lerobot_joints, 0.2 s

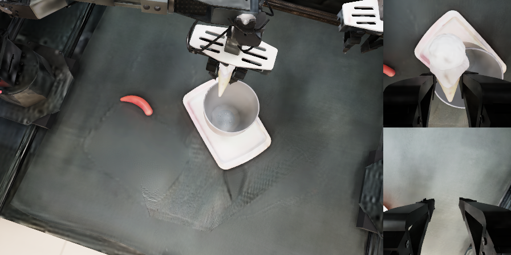R joints -49 -1 16 0 73 26, 253 -239 164, 0 0 -100, 27 -96 0, 30. L joints 14 25 -19 0 84 -77, 107 8 162, 0 1 -100, 0 -100 -1, 25. Camera -151 -5 734, 23 7 -97, 30 -95 0
{"right_j1.pos": -48.9, "right_j2.pos": -1.0, "right_j3.pos": 16.1, "right_j4.pos": 0.4, "right_j5.pos": 73.2, "right_j6.pos": 25.5, "right_grip.pos": 49, "left_j1.pos": 14.5, "left_j2.pos": 25.1, "left_j3.pos": -19.3, "left_j4.pos": 0.1, "left_j5.pos": 84.3, "left_j6.pos": -76.8, "left_grip.pos": 40}

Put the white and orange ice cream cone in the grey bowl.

{"right_j1.pos": -48.9, "right_j2.pos": -1.0, "right_j3.pos": 16.1, "right_j4.pos": 0.4, "right_j5.pos": 73.2, "right_j6.pos": 25.5, "right_grip.pos": 49, "left_j1.pos": 8.7, "left_j2.pos": 30.0, "left_j3.pos": -25.1, "left_j4.pos": 0.0, "left_j5.pos": 84.9, "left_j6.pos": -71.5, "left_grip.pos": 0}
